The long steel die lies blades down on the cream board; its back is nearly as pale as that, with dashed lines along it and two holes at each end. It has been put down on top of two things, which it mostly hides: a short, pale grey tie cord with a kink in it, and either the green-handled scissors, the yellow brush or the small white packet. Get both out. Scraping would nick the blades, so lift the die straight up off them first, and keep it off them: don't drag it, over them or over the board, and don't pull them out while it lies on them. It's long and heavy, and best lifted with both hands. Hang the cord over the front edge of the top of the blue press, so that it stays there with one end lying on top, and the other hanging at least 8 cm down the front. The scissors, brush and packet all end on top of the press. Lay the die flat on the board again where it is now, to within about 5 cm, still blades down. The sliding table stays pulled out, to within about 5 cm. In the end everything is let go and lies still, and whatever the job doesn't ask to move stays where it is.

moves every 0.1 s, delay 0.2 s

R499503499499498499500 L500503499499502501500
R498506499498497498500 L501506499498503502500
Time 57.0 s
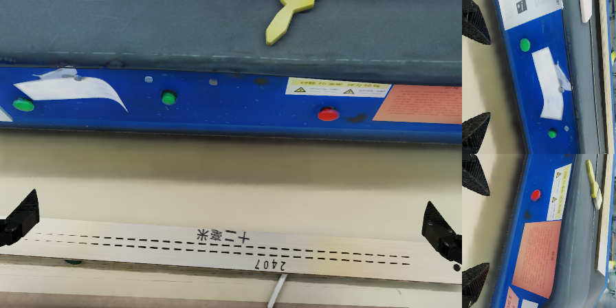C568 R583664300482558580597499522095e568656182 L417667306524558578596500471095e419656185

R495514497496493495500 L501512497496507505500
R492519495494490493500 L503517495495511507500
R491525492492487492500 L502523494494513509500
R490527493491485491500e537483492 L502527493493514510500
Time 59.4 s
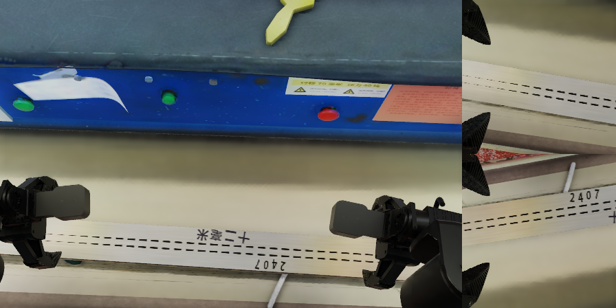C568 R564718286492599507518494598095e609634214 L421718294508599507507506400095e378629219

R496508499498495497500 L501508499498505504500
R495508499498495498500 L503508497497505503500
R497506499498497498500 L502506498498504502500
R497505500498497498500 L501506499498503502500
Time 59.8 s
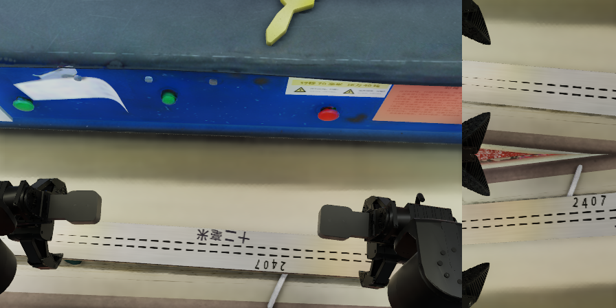C568 R563720285496600504511497599095e607635217 L421720293504600503501503400095e379631222

R497504500498498499500 L501505499499502501500
R497504500499498498500 L501504499499503501500
R498505500499497498500 L500505498498503502500
R497505499498497499500 L501505499499502502500
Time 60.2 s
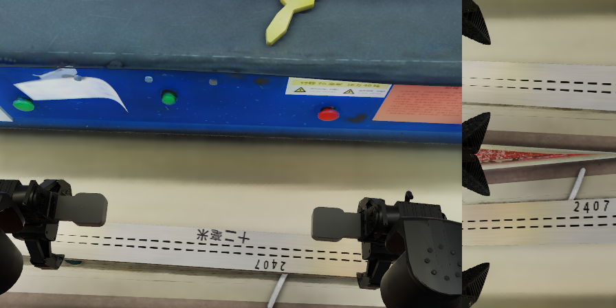C568 R562722285499600502508498600095e606636219 L421722293502600501497501400095e380632224

R499502500 L502503499
hold
hold
hold
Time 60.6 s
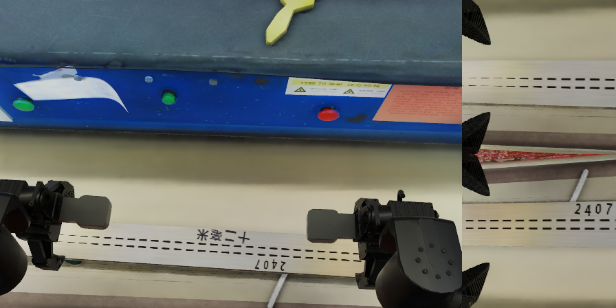C568 R562723285500600500506500600095e605637220 L421723293500600501495501400095e381632224

R499505498 L500506498
R499510496 L500511497
R499519494 L500519495499501500500
R499525493 L500524495
R499523494 L500522496
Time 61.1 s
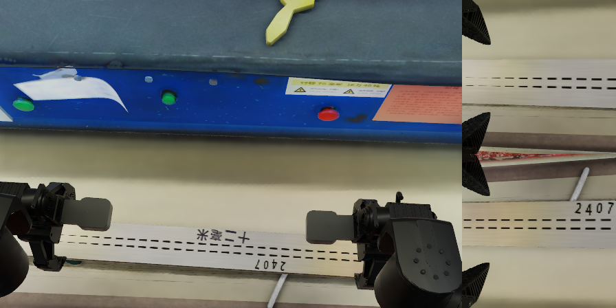C568 R561727285500600501505499600095e604638220 L421727292500600501494501400095e382634224

R499519495 L500518498
R499515497 L500514499
R499513497 L500511499
R499509497 L500508499
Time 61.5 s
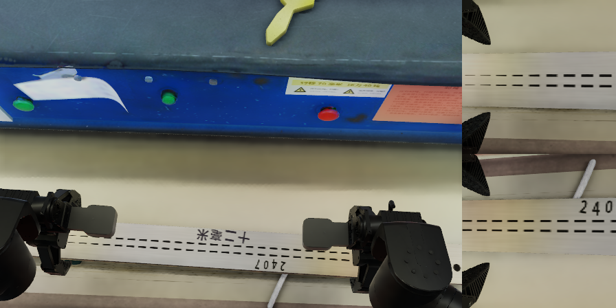C568 R561734284500600500505500600095e602640219 L421735291500600500494500400095e384636224

R499506497 L500506499
R499504498500501500460 L500503499500500500460
R500503498500501500460 L501501499500500500460
R500502498500500500460 L501500499500500500460
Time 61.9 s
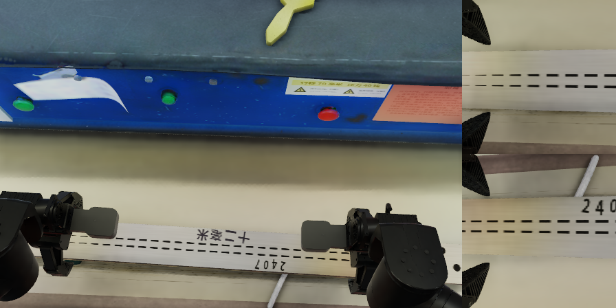C568 R561737283500600500506500600091e601641219 L421737291500600500494500400091e385637224

R501501499500500500460 L501500500500500500460
R501501499500500500460 L501500500500500500460
R501501499500500500460 L501500500500500500460
R501496499 L501496500
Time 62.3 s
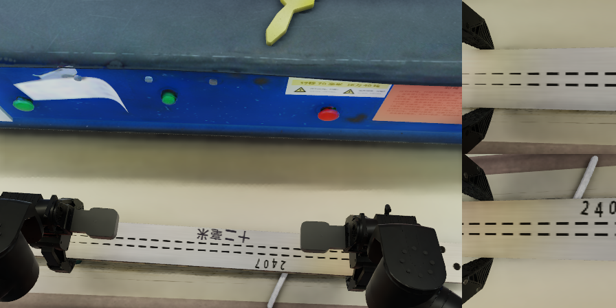C568 R561737283500600500506500600078e601641218 L421737291500600500494500400078e385637224

R501491500 L501491500
R500480500 L500480500
R499471503 L499470503
R499470510 L500469510
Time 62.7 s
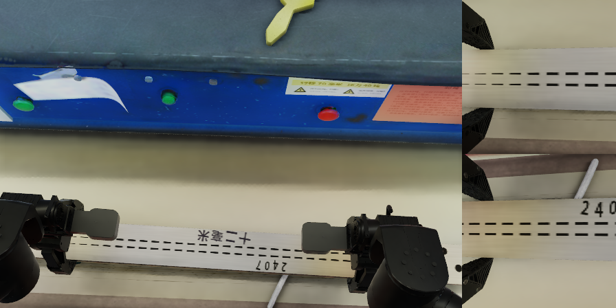C568 R561734281500600499506501600078e602640219 L421734290499600499494499400078e384636224

R500471515 L501472515
R501480528 L501481526
R501488539 L501488536
R500493529 L500493527
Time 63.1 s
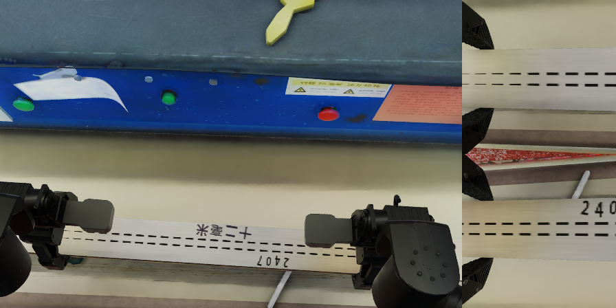C568 R561726284500600498506502600078e604638220 L421726292500600498494498400078e382634225

R500494529 L500496526
R500497534 L500499531
R500496533 L500497530
R500496534502499500490 L500497530501499500490
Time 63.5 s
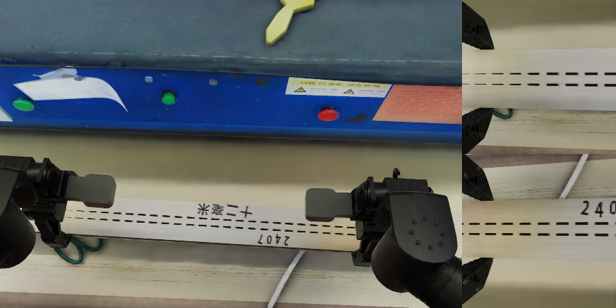C568 R562725296500600499505501600078e600639228 L422725304500600499494499400078e387636232

R501499537 L500500533
R500496530 L500498527
R498503523 L498505520
R499513519 L498515516
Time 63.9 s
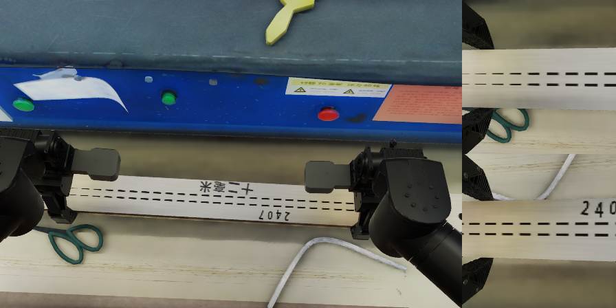C568 R562725308500600499505500600078e596639234 L423725315500600499495499400078e392638239

R499509513 L498510510
R498507508 L498508505
R498510507 L498512504
R499512504 L499513502
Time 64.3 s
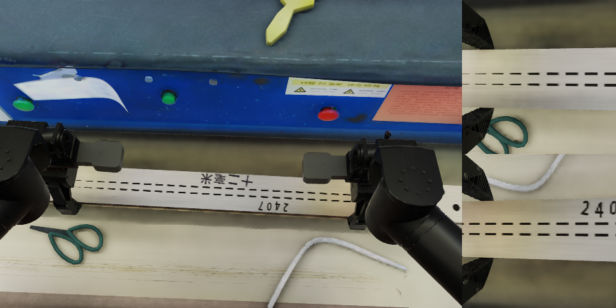C568 R563731311500600499505500600078e592640237 L423730318500600499495499400078e396639242

R499509504 L498510501
R498507504 L498508502
R498505503 L498506502
R499504503 L499505502
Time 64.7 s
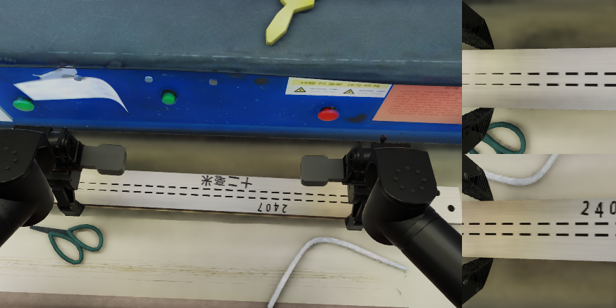C568 R562736312500600500505500600078e590642238 L422736318500600499495499400078e398641242

R499503504 L499504502
R499501504 L498502502
R498501504 L498501502
R498501504 L498502502
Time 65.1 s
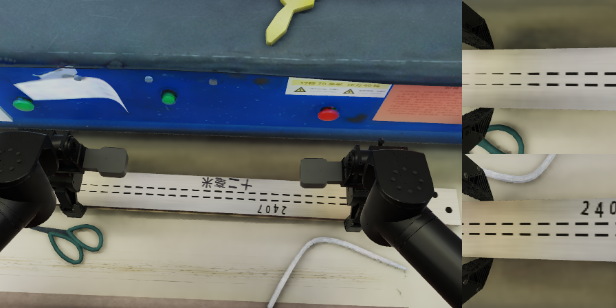C568 R563739312500600500505500600078e589642238 L423738318500600499495499400078e399641243

R499501504 L499502502
R499501504 L499501502
R499500504501500501517 L499499502500500500518
R499500503501500500517 L499498502500500500518
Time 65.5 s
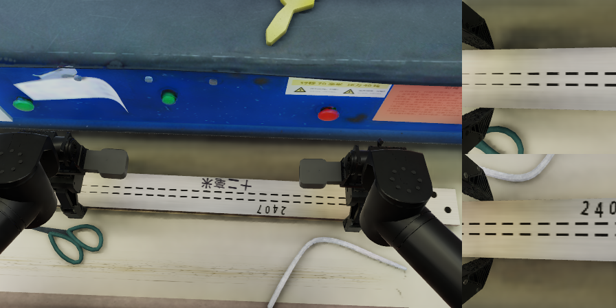C568 R562739312500600500505500600078e588642238 L422740318500600499495499400078e400642243

R499499502500500500515 L499497502501500500515
R498499501500500500508 L499498501500500500509
L497499501
L498500501
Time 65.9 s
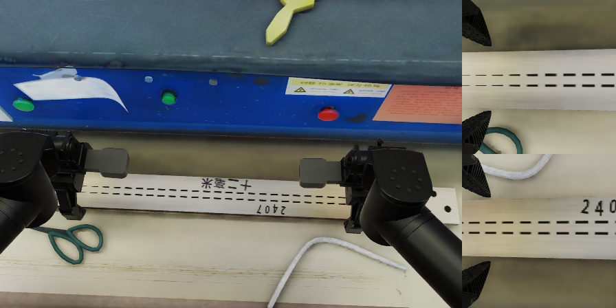C568 R562739313500600500505500600094e588643238 L423739319500600500495500400094e400641243

hold
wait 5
R500493500 L500492500
R500485500 L500483500
R503473495500502500500 L497472493
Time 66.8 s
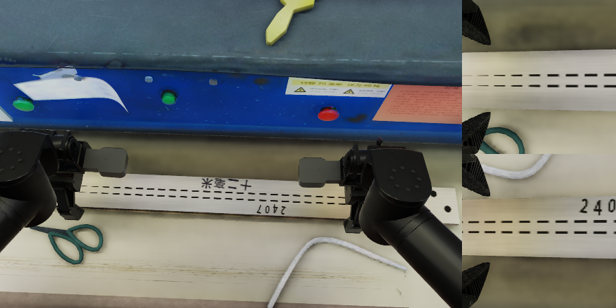C568 R561738313500600500504500600094e589642238 L423738319500600499495499400095e398641242

R505465490500505500500 L495465485501499500500
R504475480500508500460 L494475475
R504488472500510500460 L494488467500499500500
R503495467499510500460 L493495461
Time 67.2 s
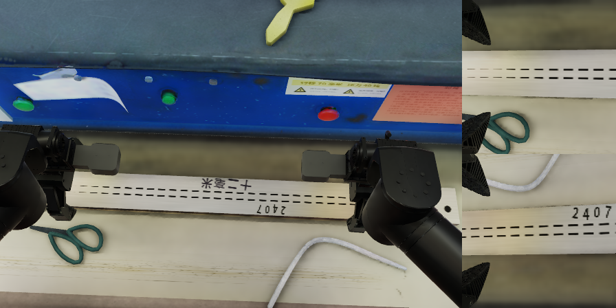C568 R562726309500600501512499599090e593641235 L421726314500600501496501400095e392638237

R503497470499509500470 L494497465499499500500
R502500474499508500486 L494499471
R503501478499506500494 L496500475500499500500
R503501482499505500500 L496500480
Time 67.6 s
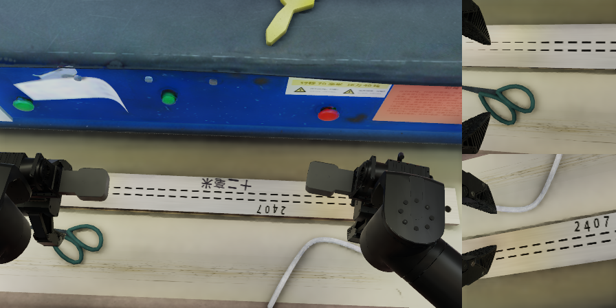C568 R562724299500600501524499597048e596642229 L419724302500600500498500400095e385636229

R504501485500505500500 L498500483
R503501488500503500500 L497500487
R503501491500502500500 L498500490
R503501493500503500500 L498500491
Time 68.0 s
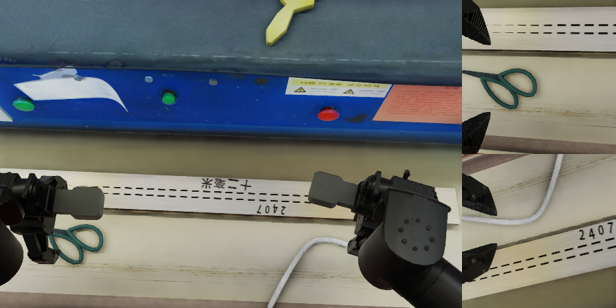C568 R562724292499600500531500595045e597642224 L418724294500600500499500400095e382633223

R503501493 L498500492500499500500
R502501494499502499500 L498500493
R503500494 L498500493
R502500494500502500500 L498500493
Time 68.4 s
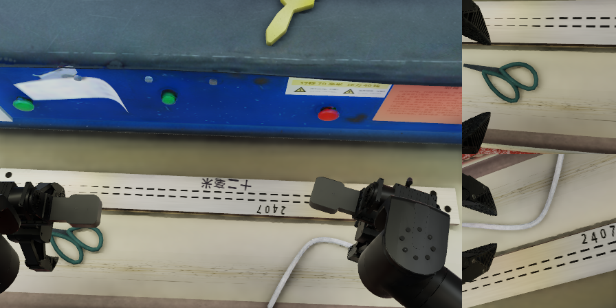C568 R563724290500600500534500594045e598643223 L417724291500600500500500400095e380632221

R502500495 L498500495
R503501497 L499500497
R503501499
R503501499
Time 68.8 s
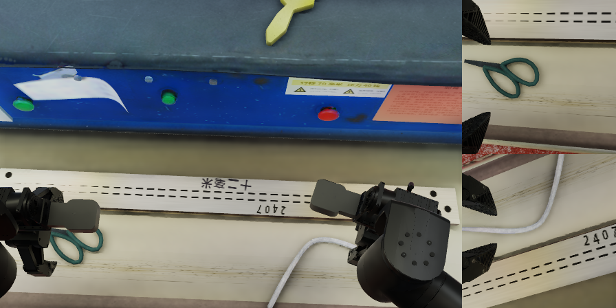C568 R563724289499600500535500594045e598643222 L417724290500600500500500400095e379632220

R503501499
R503501499
hold
hold
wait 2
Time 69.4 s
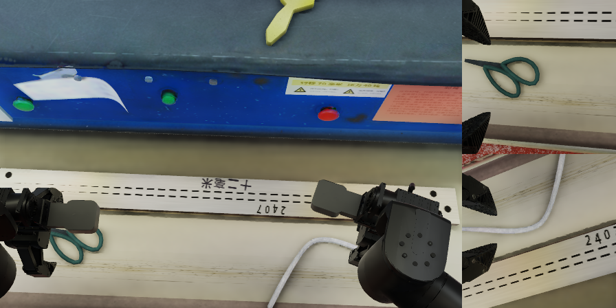C568 R563724289500600500536500593045e598643221 L417724290500600500500500400095e380632220

R500507500500500500490 L502506500500499500500
R501513501500499500490 L504512501500498500500
R500519499499499500492 L506523500499497500500
R500522499 L507530500
R498517499 L505531499
R498510498 L502528499
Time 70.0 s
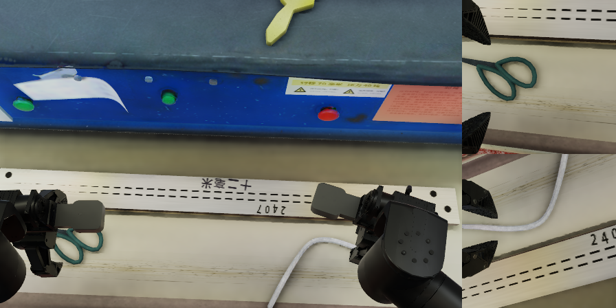C568 R565731289501600501535499594035e597644221 L418732290500600500503500400095e383636221

R498508500 L500521500
R498510499 L501516499
R497508499 L501510500
R497506499 L501507500
